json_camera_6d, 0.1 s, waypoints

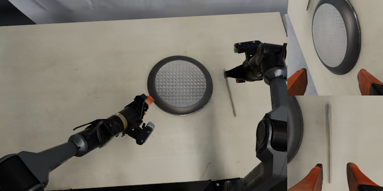R 345 -62 931, 3 22 98, 99 -11 -1, 31. L 8 37 903, 57 -32 76, -42 68 60, 60. Camera 982, 0 -36 -93
{"right": {"position": [0.345, -0.062, 0.931], "rotation": [-0.104, -0.970, 0.220, 0.994, -0.108, -0.009], "gripper": 0.031}, "left": {"position": [0.008, 0.037, 0.903], "rotation": [0.706, 0.660, -0.256, -0.420, 0.682, 0.599], "gripper": 0.060}}

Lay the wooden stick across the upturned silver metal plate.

{"right": {"position": [0.345, -0.061, 0.933], "rotation": [-0.103, -0.970, 0.220, 0.994, -0.107, -0.009], "gripper": 0.030}, "left": {"position": [0.007, 0.041, 0.908], "rotation": [0.708, 0.660, -0.251, -0.440, 0.691, 0.574], "gripper": 0.060}}
